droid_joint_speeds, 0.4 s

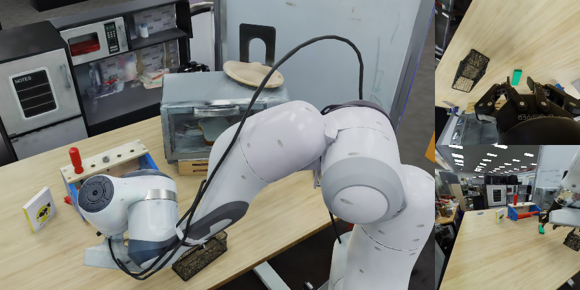R joints 41 -3 -6 -131 -33 129 104, 475 231 76, 30 -31 -90, 75 66 2, 51. Camera -163 508 915, 59 -50 -63, -65 -76 0

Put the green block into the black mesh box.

[0.00, 0.00, 0.00, 0.00, 0.00, 0.00, 0.00, 0.42]
